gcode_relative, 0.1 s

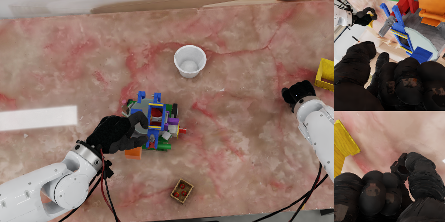R 511 -464 16, 0 0 -100, -100 6 0, 23, tips 14 -128 197, 9 -165 197, 8 -122 129, 21 -120 123, 32 -118 111. L 389 3 230, -8 -96 -28, 99 -6 -9, 17, tips -3 127 186, -6 160 188, -1 122 126, 9 123 120, 18 125 100. Camera 79 -20 1214, 34 -3 -94, -9 -100 0

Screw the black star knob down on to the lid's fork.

T1 G91 G1 X1.1 Y-0.3 Z0.9 A0.0 B0.0 C0.0 S13.3
T2 G91 G1 X0.0 Y0.0 Z0.0 A0.0 B0.0 C0.0 S19.8
